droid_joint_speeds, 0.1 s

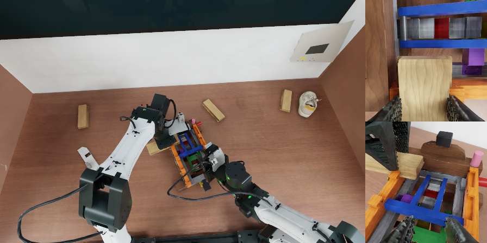R joints 35 72 19 33 -1 0, 298 -42 158, 77 54 -34, 58 -82 0, 26. L joints -20 112 92 -61 10 49, 376 80 139, 11 -23 -97, -94 -34 -2, 38. Camera 57 43 865, 48 -3 -88, -7 -100 -1

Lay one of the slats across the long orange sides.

[0.00, 0.00, 0.00, 0.00, 0.00, 0.00, 0.71, -0.18, 0.25, 0.37, -0.10, -0.04, -0.13, 1.00]
